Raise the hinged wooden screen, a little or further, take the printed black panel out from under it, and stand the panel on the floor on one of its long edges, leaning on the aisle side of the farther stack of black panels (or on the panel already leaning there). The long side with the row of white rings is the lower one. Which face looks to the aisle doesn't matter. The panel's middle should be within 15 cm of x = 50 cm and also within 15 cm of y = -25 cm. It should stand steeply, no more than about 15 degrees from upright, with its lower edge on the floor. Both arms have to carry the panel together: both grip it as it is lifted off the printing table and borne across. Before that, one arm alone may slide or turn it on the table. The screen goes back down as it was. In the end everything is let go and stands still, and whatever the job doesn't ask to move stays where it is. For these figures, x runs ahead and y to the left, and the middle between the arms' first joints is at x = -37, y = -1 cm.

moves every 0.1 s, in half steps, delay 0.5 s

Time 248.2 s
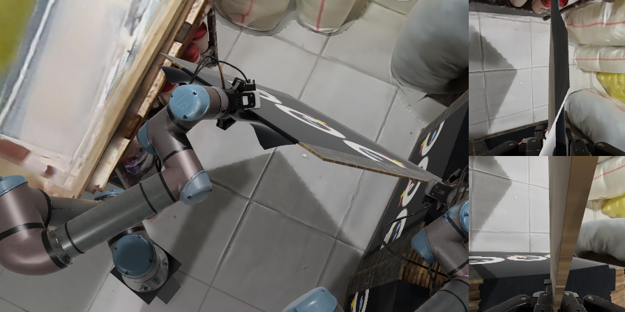C569 R650857364516584552539446575006 L508816407541583539538446575026

R498500501 L502498499500500500493
R498496501503498501493 L502496499502502499493
R500490500 L503490498503502498493
R502484499507500500493 L505484497506502498493
R504476499507500500493 L508474497508502497493
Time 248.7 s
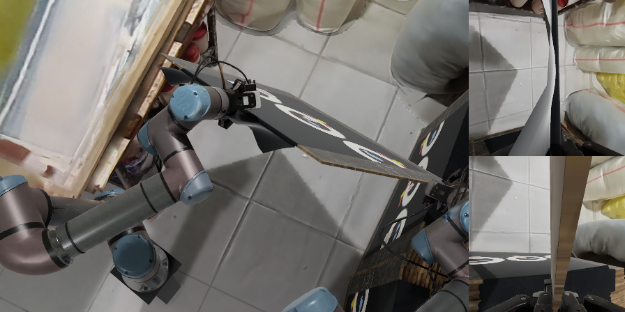C569 R650857364516584552539446575006 L508816407541583539538446575006

R506470498506500498493 L509466496508502497493
R508464497 L511456495505502497493
R508458497 L513448494
R509454496 L514446493
R509458496 L513448494
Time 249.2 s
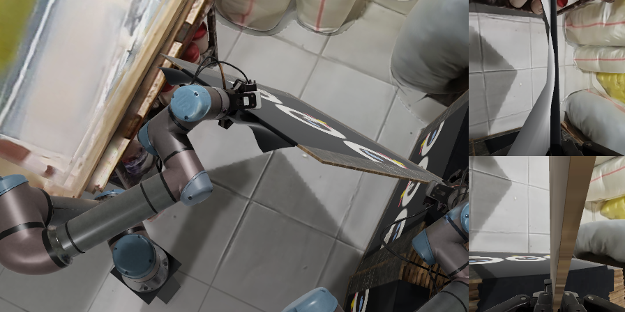C569 R651856364516583553538445574006 L508816407540582540538445574006

R505468497 L511460495
R502480499 L508470497
R500488500 L506480498
R498494501 L504486499
L503490501
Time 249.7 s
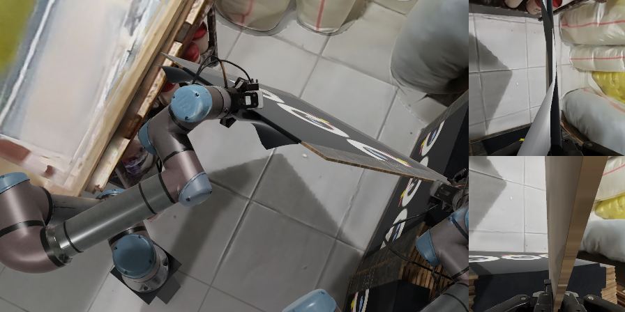C569 R652851363517582555538443573006 L510811406541581541539444573006

L502490499
L502492499
L502492499
L502492499
L502492499
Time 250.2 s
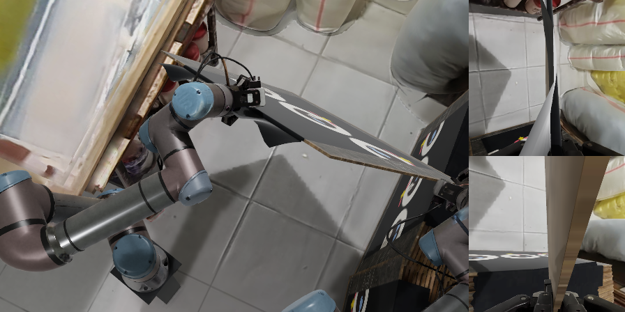C569 R653848363517582555538443573006 L510808406541581541539444573006

L502492499
L502492499
L502492499
L502492499
L502492499
R491508497502504503493 L505492511503504501493
R485518493503508505493 L509490523504508502493
R480528489505510507493 L511490534505512504493
R478534486505512507493 L513488540505512504493
R476536487506512508493 L514490541505514504493
R474538487506514508493 L515490543505514504493
R474540487506514508493 L516492545505514504493
R473540485506514508493 L518492544505516504493
R471542486506514508493 L518492544505516504493
R471542486505514507493 L518492544505516504493
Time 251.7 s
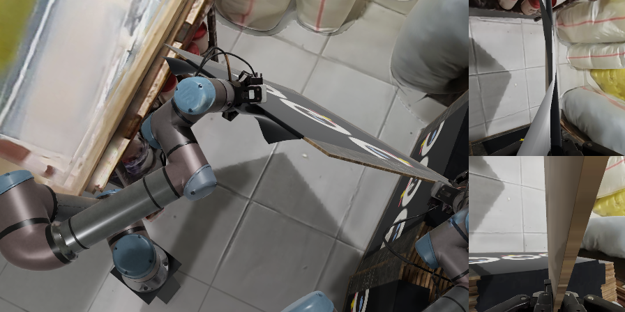C569 R652850362517581555542443571006 L511807409541582541543443571006

R476532490503510505493 L515492536504512502493
R476532490503510505493 L516494533504512502493
R476534490503510505493 L516494533504512502493
R473536489503512505493 L518496536504512502493
R472540488505512507493 L519496538505514504493
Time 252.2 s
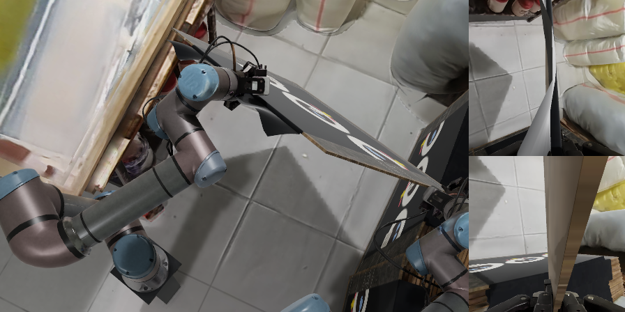C569 R648856359519581556549443566006 L513807416541582540550443566006

R470540489505512507493 L520498540505514504493
R470542489505514507493 L520498540505514504493
R474534491503510505493 L516496530504512502493
R474534491503510505493 L516498530504512502493
R474534491503510505493 L518500529504512502493
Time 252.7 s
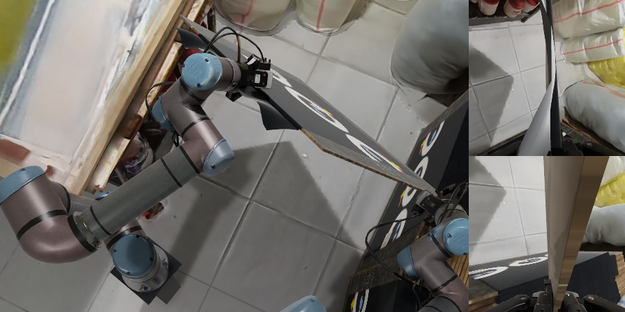C569 R645861357520580556555443561007 L515808421542583538555444562006

R474536491503512505493 L519500531506512501493
R472538490503512505493 L521502534506514501493
R472540490503512505493 L521502534506514501493
R470542489503512505493 L522502536504514502493
R475534493503510505493 L519500528503512501493
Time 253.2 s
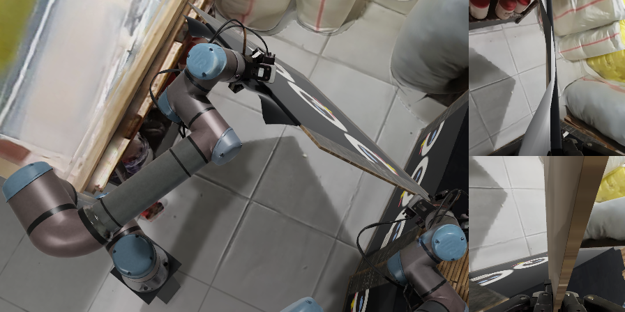C569 R642866355522580557560443556007 L518809427542583537560444557006

R475534493505510504493 L520502525503512501493
R475534493505510504493 L520502525503512501493
R473538492505510504493 L521504527504512502493
R473540492503512505493 L522506528504512502493
R471542493503512505493 L523508530504512502493
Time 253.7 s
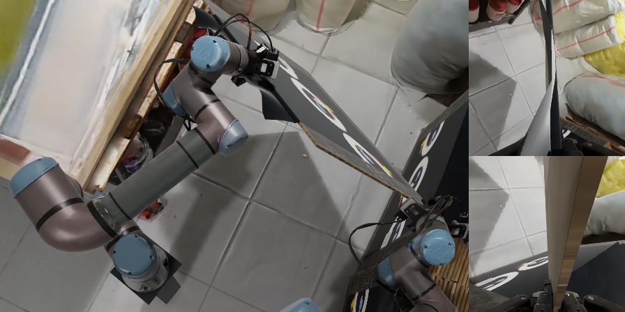C569 R638872354524579556565444551007 L520810432543583536565444552006

R471544493503512505493 L526510531504514502493
R470544492503512505493 L526510531504514502493
R470544492503512505493 L526510531504514502493
R474536494502510503493 L521506524503512501493
R475536495502510503493 L520508522503512501493
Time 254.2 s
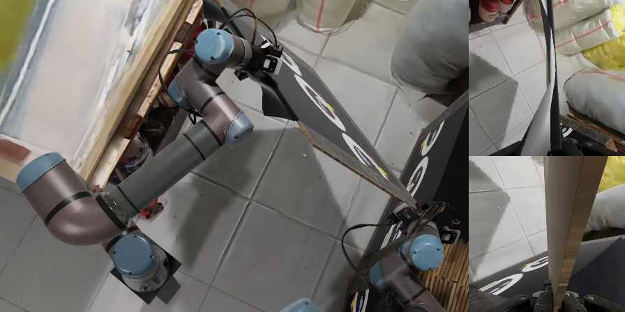C569 R635877352526578557569444546007 L523812436543583534569445547006

R475538495502510503493 L522508521503512501493
R475540495502510503493 L525510522503512501493
R474544494502510503493 L528512522504512502493
R473544492502510503493 L529514524506512501493
R471546493502510503493 L529514524506512501493
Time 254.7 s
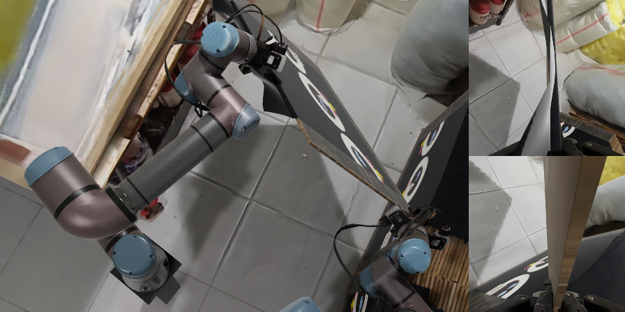C569 R631883351528578556573444541007 L526815440544584533573446542006

R471546493503512505493 L529514524503514501493
R471546493503512505493 L529514524503514501493
R475536495502510503493 L524510520503512501493
R478536496502508503493 L522512519503512501493
R478538496502508503493 L524514517503510501493
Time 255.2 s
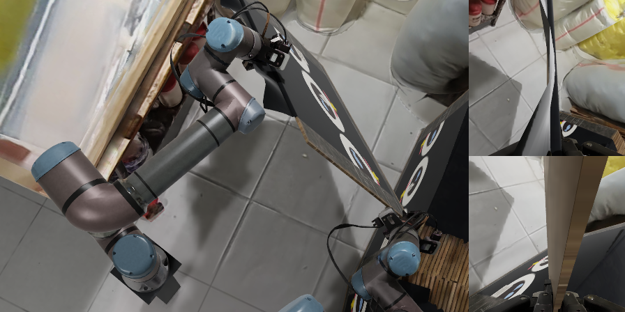C569 R628888350530578555575445536007 L530817444544584532576446537006

R476540497502510503493 L527516518503512501493
R475544495502510503493 L528518520503512501493
R473546497502510503493 L529518521503512501493
R472546495502510503493 L531518520503512501493
R472546495502510503493 L531520520503512501493
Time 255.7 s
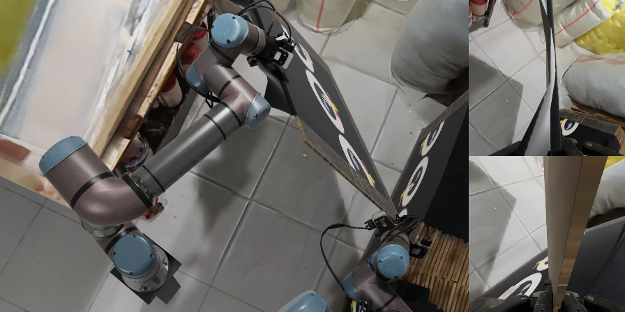C569 R625894348532577555578446531007 L533820447545584530579447531006

R472546495502512503493 L531520520503512501493
R478538496502508503493 L526514516503510501493
R479538498502508503493 L526516513503510501493
R479538498502508503493 L526516513503512501493
R479542498502510503493 L529518514503512501493
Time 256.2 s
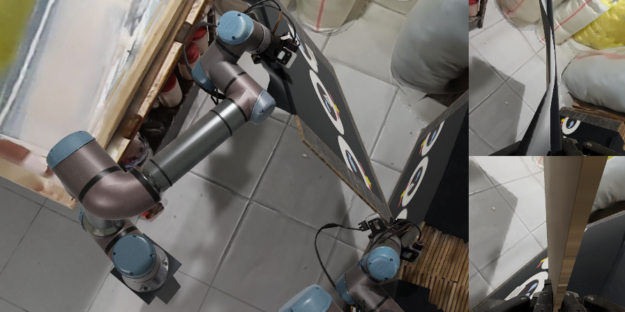C569 R622900348534577554581447526007 L537824451545584528581448526006

R478544496504510502493 L530522516503512501493
R476546497504510502493 L532522514503512501493
R476546497504510502493 L532524514503512501493
R476546497502510503493 L532524514503512501493
R476546497502510503493 L532524514503512501493
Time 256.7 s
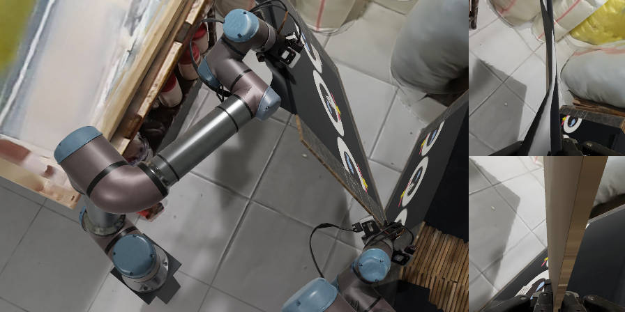C569 R619906347536577553582447521007 L540828453546585527583448521006

R481536496501508502493 L526518513502510499493
R481538496501508502493 L527518511502510499493
R481538496501508502493 L527520511502510499493
R479542498501510502493 L530522511503510501493
R479546498502510503493 L531524510503512501493
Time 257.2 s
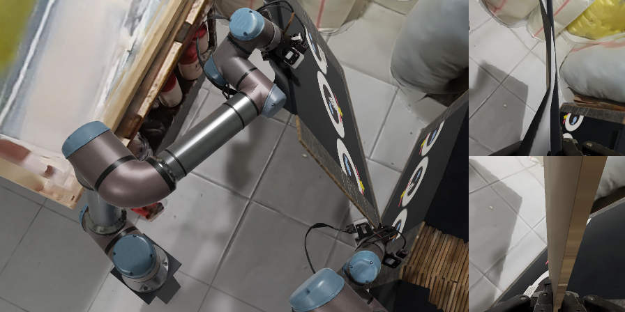C569 R616913346538577552584448515007 L544832456546585525585449516006

R479548498502510503493 L534526511503512501493
R481548496502510503493 L534526511503512501493
R479548498502510503493 L534528511503512501493
R479548498502510503493 L534528511503512501493
R482538498501508502493 L529520507502510499493
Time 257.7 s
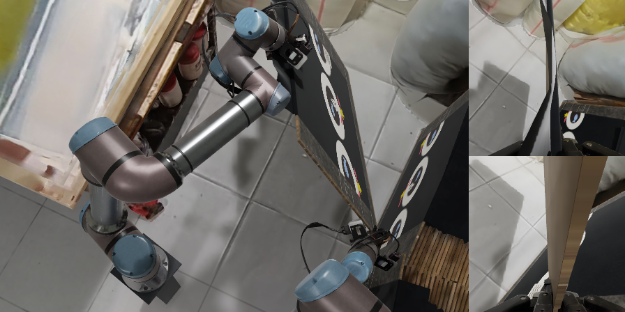C569 R613918345540577550585449511007 L548836458547585524586449511006

R483538497503508501493 L529520507502510499493
R484540499503508501493 L531522506502510499493
R484544499503508501493 L531524506503510501493
R483546497501508502493 L533526506503510501493
R482548498501508502493 L533528506503510501493
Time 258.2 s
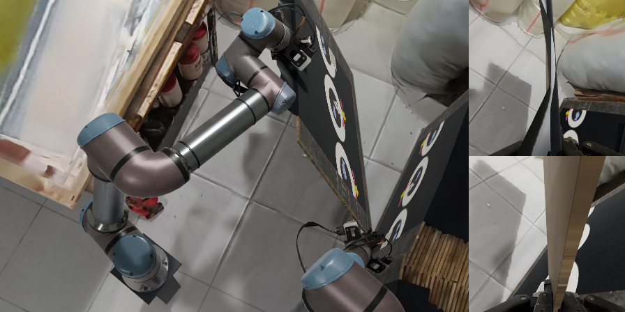C569 R610925345542577549586450505007 L552841460547585522587450506006

R484548499501508502493 L533528506503510501493
R484548499502508503493 L533528506503510501493
R484548499504510502493 L535528505503510501493
R487538499503508501493 L529522504502510499493
R487538499503508501493 L529522504502508499493
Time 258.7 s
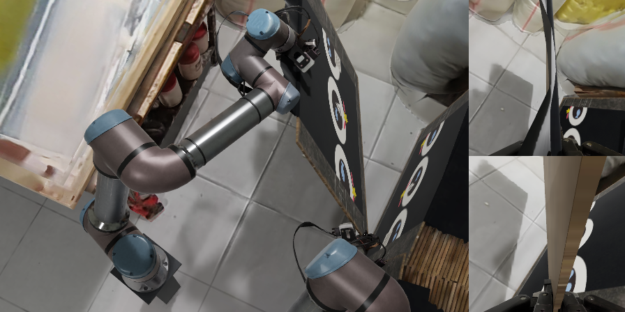C569 R608931344543576548587450501007 L556846461548585521587451502006

R488540501503508501493 L529524504502508499493
R487544499501508502493 L531526503502510499493
R487546499501508502493 L531528503503510501493
R487548499501508502493 L533530502503510501493
R487548499501508502493 L533530502503510501493
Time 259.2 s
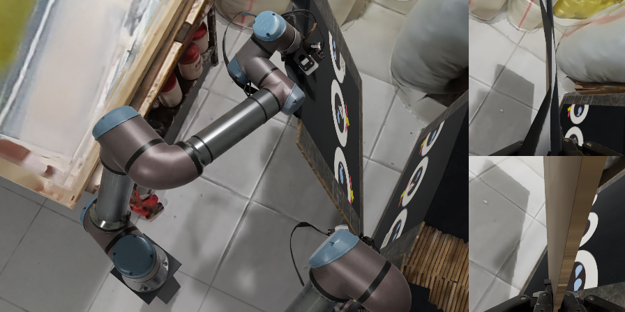C569 R606938344545576546587451496007 L560851462548586519588452497006

R486550500504508502493 L534530501503510501493
R486550500504508502493 L534530501503510501493
R488540501503506501493 L530524501502508499493
R490540500503506501493 L527524501502508499493
R491540501503506501493 L529524500502508499493
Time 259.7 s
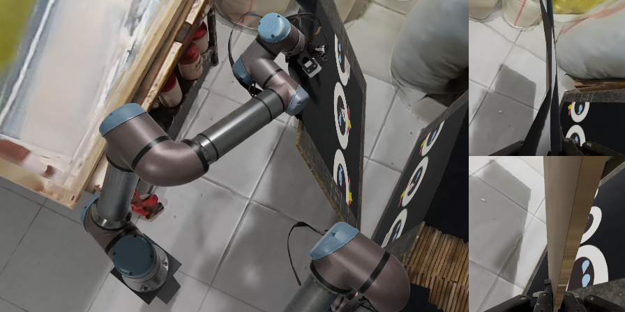C569 R605945344546576545587451492007 L564856463548586518588452493006

R491544501503508501493 L530526498502508499493
R491546501503508501493 L530528498503508501493
R490548500503508501493 L532530497503510501493
R490548500501508502493 L532532497503510501493
R490550500501508502493 L532532497503510501493
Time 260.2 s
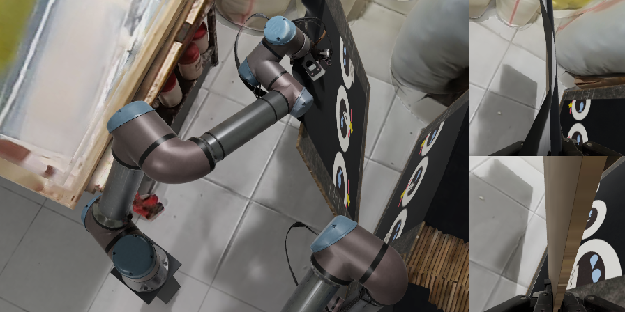C569 R603951344548576544587452488007 L568861463548586517588453489006

R490550500501508502493 L532532497504510499493
R491540501503506501493 L528524498502508499493
R493540500503506501493 L528524498502508499493
R493540500503506501493 L528526495502506499493
R493544500503506501493 L528528495502506499493
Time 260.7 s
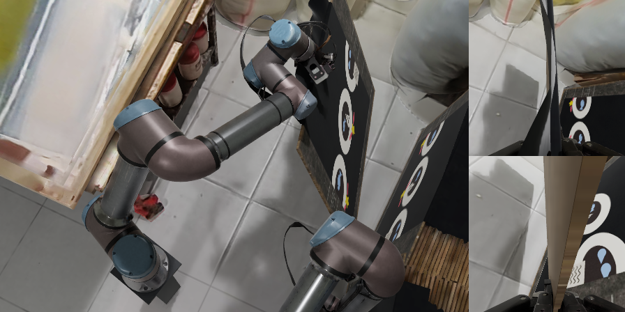C569 R602958344549576543587453484007 L572866463548586516587454485006

R493546500503506501493 L530530494503508498493
R493548500503506501493 L530532494504508499493
R493550500504506502493 L530532494504508499493
R493550500504506502493 L530534494503508501493
R493550500504506502493 L530534494503508501493
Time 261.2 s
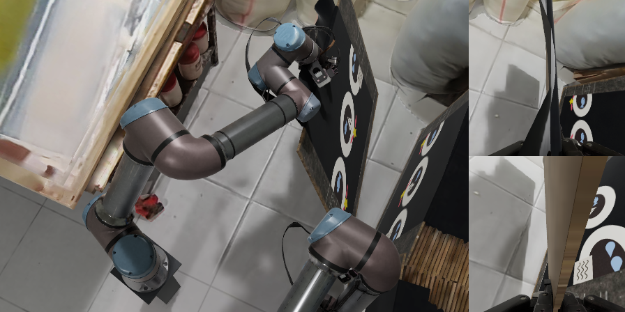C569 R601964343550576542586453481007 L576871463549586515587454481006

R493540500503506501493 L524526496503506501493
R494540502503506501493 L525524495502506499493
R496540501503506501493 L524526493502506499493
R496544501503506501493 L526528492502506499493
R496548501503506501493 L528530491504508499493
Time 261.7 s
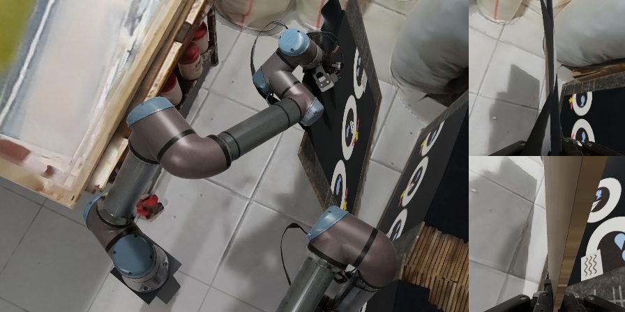C569 R600972343551575541586454477007 L580877462549586514586455477006

R496548501503506501493 L528532491504508499493
R496550501503506501493 L528532491504508499493
R496550501503506501493 L528534491504508499493
R496550501503506501493 L528534491503508501493
R496540501 L523528491503506501493
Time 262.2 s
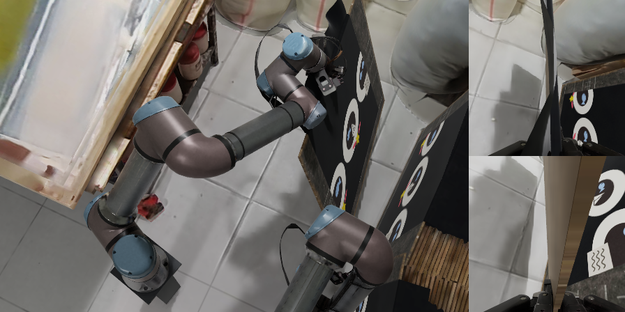C569 R599978343552575540585455474007 L583881462549586514586455474006

R497540499503504501493 L520526491
R498540501504504499493 L522526490502506499493
R498544501504504499493 L524528489502506499493
R498546501504504499493 L524530489503506498493
R498550501504506499493 L525532487504506499493
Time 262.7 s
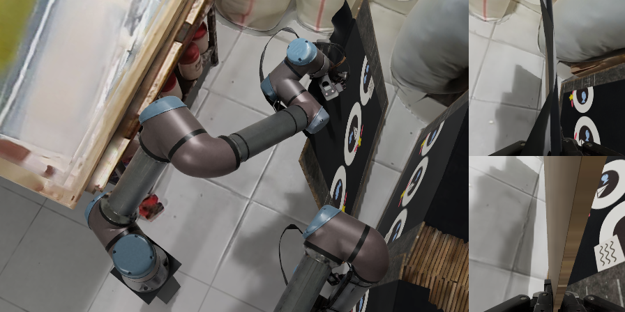C569 R598985343553575540585456470006 L587887461549586514585456470006

R498550501504506499493 L525532487504506499493
R497550499504506499493 L524534489504506499493
R497550499504506499493 L523534487504506499493
R497540499 L519526489503506501493
R498540501 L519526489
